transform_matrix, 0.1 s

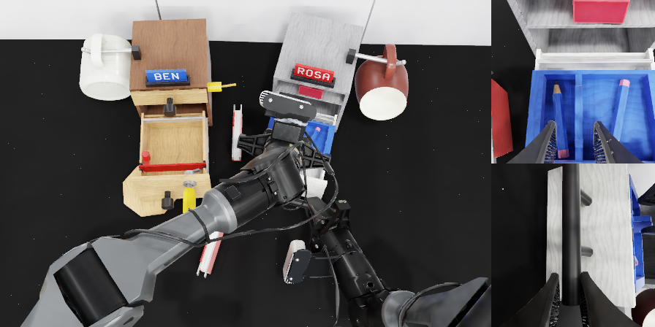R 303 -133 51, 87 30 -40, 46 -13 88, 13. L 404 -89 103, 61 -15 -78, -26 -97 -2, 26. Camera 22 -14 884, 40 -1 -92, -2 -100 0
right matrix: -0.211 0.455 0.865 0.303 0.945 -0.130 0.299 -0.133 0.249 0.881 -0.403 0.051; gripper: 0.013
left matrix: 0.747 -0.258 0.613 0.404 -0.212 -0.966 -0.148 -0.089 0.631 -0.019 -0.776 0.103; gripper: 0.026

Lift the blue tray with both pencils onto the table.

right matrix: -0.210 0.455 0.865 0.304 0.945 -0.131 0.298 -0.133 0.249 0.881 -0.403 0.051; gripper: 0.000
left matrix: 0.740 -0.263 0.619 0.411 -0.206 -0.965 -0.163 -0.092 0.640 -0.007 -0.768 0.099
